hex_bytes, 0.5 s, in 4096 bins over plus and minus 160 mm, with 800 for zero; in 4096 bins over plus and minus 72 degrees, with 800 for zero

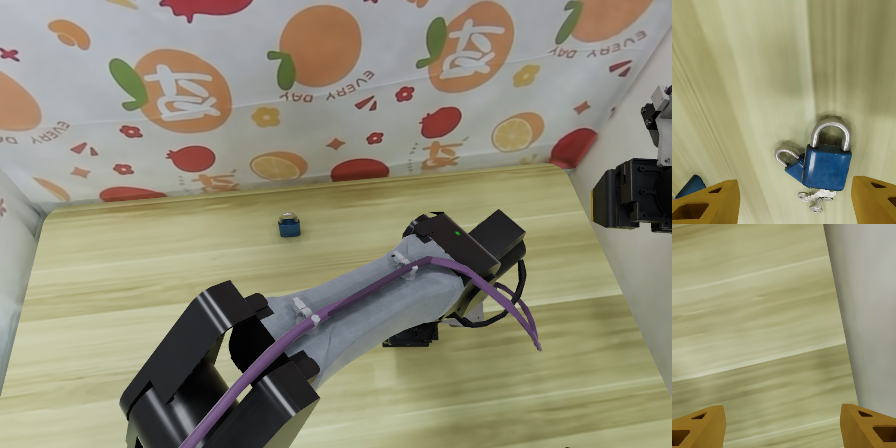R 330 452 308, 3 91 41, 100 0 -8, 53. L 79 623 267, -17 94 30, 0 31 -95, 52. Camera 695, 0 84 54, 100 0 0

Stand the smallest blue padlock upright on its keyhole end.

8047FF7FB8058068016967F67F88007F97FB802737
